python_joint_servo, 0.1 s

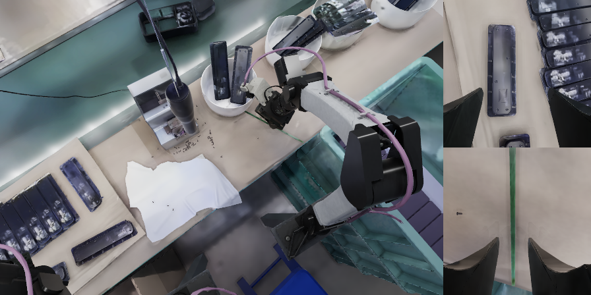R joints -15 102 65 -41 -13 -43, 321 -291 33, 24 17 -96, 49 -87 -3, 33. L joints 35 79 47 -8 -37 -38, 249 496 137, 16 84 -52, 98 -9 16, 74. Camera 153 0 759, 23 -13 -96, -50 -87 0
right.servo_j([-0.265, 1.786, 1.127, -0.720, -0.227, -0.746])
right.gripper.move(0.033)
left.servo_j([0.608, 1.384, 0.821, -0.139, -0.643, -0.656])
left.gripper.move(0.074)

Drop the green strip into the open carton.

right.servo_j([-0.245, 1.806, 1.093, -0.657, -0.199, -0.726])
right.gripper.move(0.032)
left.gripper.move(0.076)
